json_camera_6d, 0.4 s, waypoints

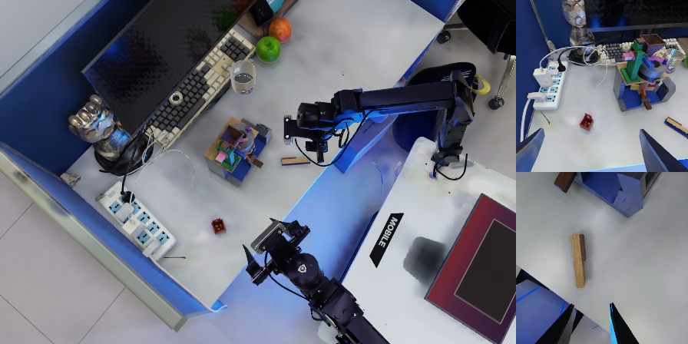R 143 -88 1278, -26 23 94, -1 -97 24, 30. L 4 144 1037, -63 -50 60, 72 -67 19, 84. Camera 1332, 0 -27 -96
{"right": {"position": [0.143, -0.088, 1.278], "rotation": [-0.964, -0.055, -0.259, -0.009, -0.971, 0.239], "gripper": 0.030}, "left": {"position": [0.004, 0.144, 1.037], "rotation": [-0.310, -0.545, -0.779, 0.716, -0.673, 0.186], "gripper": 0.084}}

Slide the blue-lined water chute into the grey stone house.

{"right": {"position": [0.129, -0.043, 1.339], "rotation": [-0.996, 0.089, -0.020, -0.091, -0.959, 0.270], "gripper": 0.031}, "left": {"position": [0.006, 0.143, 1.040], "rotation": [-0.313, -0.550, -0.774, 0.724, -0.666, 0.180], "gripper": 0.085}}
